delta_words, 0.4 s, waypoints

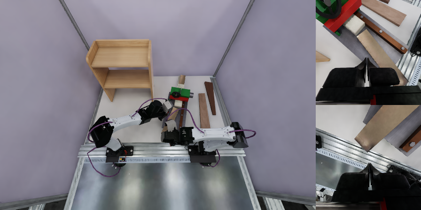R 82 844 228, -23 89 39, 92 7 38, 0. L 57 826 419, 73 55 40, 47 1 -88, 0. Camera 964, -1 85 52, 100 1 0

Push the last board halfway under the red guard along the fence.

R right 3 down 3 away 1 cw 1 tipright 1 L down 16 tipnear 1 cw 1 tipleft 2
